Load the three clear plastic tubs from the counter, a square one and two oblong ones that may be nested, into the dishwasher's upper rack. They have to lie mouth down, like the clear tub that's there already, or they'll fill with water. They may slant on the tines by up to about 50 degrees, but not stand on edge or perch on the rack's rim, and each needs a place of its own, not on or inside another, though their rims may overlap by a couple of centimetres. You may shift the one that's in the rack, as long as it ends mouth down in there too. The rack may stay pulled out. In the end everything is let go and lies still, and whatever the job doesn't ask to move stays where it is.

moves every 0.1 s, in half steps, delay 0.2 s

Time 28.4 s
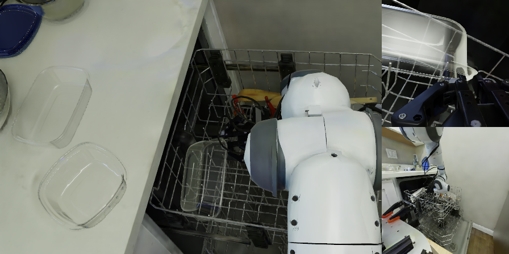C555 R447775415405526519508460591014e510657335

hold
R500500500500500500517
R500500500500500500517
R500500500500500500517
R500502500500500500509
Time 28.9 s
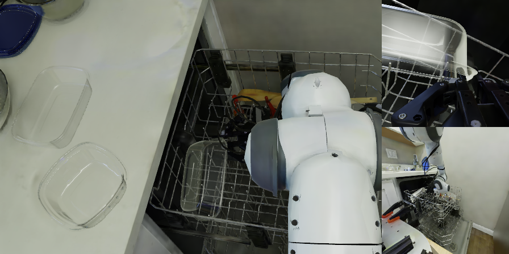C555 R447775415405526519508460591022e510657335

R509504499500500494500
R516508497498500487500
R530512493495500477500
R539510489493500468500
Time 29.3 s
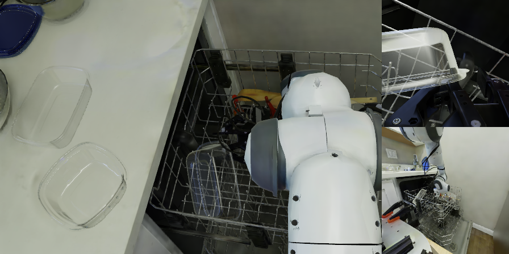C555 R448776415406528520507460591031e510656335

R545508485493498464500
R546504481492498460500
R549504478491498455500
R552506475490498453500
